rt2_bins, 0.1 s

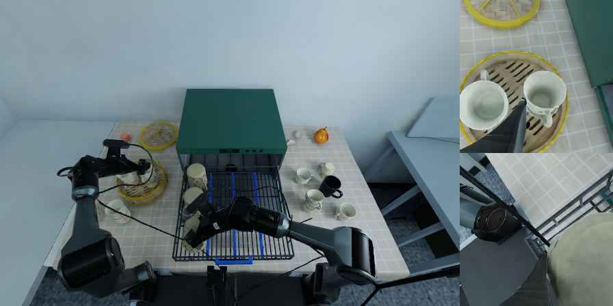R 116 108 244, 7 57 -82, 81 -51 -28, 73. L 356 368 247, 63 -18 -76, -15 -98 11, 97. Camera -97 12 897, 62 0 -78, 2 -100 2

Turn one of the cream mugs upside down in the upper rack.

0 126 132 125 121 120 137 95 129 145 119 139 133 119 5
